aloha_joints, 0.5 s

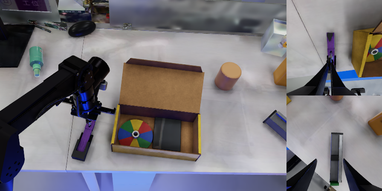R joints -42 125 110 -73 -27 -88, 375 -534 99, 31 30 -90, 72 -69 2, 66. L joints -25 117 100 -70 -1 -15, 362 135 80, 0 0 -100, -17 -98 0, 7. Camera -4 -1 857, 51 -3 -86, 6 -100 7
[-0.444, 2.038, 1.739, -1.227, -0.019, -0.270, 0.08, -0.740, 2.173, 1.927, -1.266, -0.471, -1.528, 0.75]

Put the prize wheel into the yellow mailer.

[-0.444, 2.038, 1.739, -1.227, -0.019, -0.270, 0.00, -0.776, 2.236, 1.987, -1.276, -0.465, -1.540, 0.75]
